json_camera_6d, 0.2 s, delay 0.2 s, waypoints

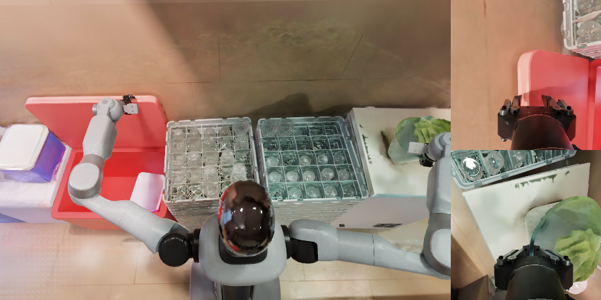R 832 33 1074, 41 13 90, 21 -98 5, 9. L -469 -245 1310, 1 -29 96, 0 96 29, 48. Camera 1942, -1 -47 -88
{"right": {"position": [0.832, 0.033, 1.074], "rotation": [-0.887, -0.167, 0.430, 0.207, -0.977, 0.047], "gripper": 0.009}, "left": {"position": [-0.469, -0.245, 1.310], "rotation": [1.000, -0.002, -0.009, 0.005, 0.958, 0.287], "gripper": 0.048}}

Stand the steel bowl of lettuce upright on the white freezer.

{"right": {"position": [0.830, 0.041, 1.088], "rotation": [-0.889, -0.161, 0.428, 0.203, -0.978, 0.054], "gripper": 0.000}, "left": {"position": [-0.469, -0.240, 1.319], "rotation": [1.000, 0.008, -0.009, -0.005, 0.959, 0.285], "gripper": 0.049}}
